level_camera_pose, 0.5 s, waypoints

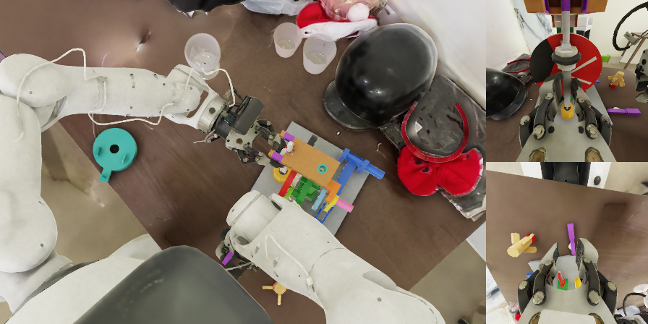R -15 1177 17, -19 96 -20, -74 -1 67, 32. L 77 1116 204, 84 -3 -55, -55 0 -84, 14. Camera 1264, 0 98 17, 100 0 0
R496794254481596480426499567032 L519779301584497445445500416014

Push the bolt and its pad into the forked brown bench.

R492810253485597479418500557031 L519779301584497445445500416000
